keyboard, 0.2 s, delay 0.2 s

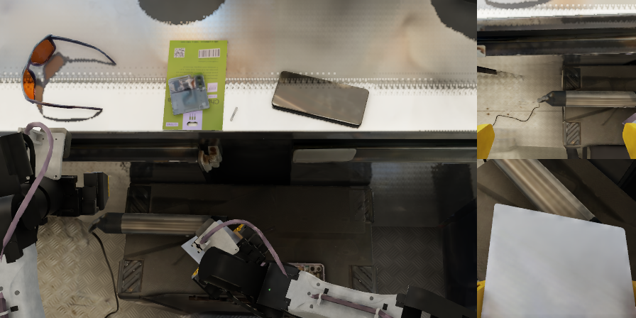R -107 1027 163, -44 78 45, 70 -1 72, 90. L -339 800 243, -1 88 47, 100 2 -3, 94. Camera 1111, -7 94 33, 100 7 0

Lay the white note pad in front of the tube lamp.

R> a19 f5 s6 q8 x12
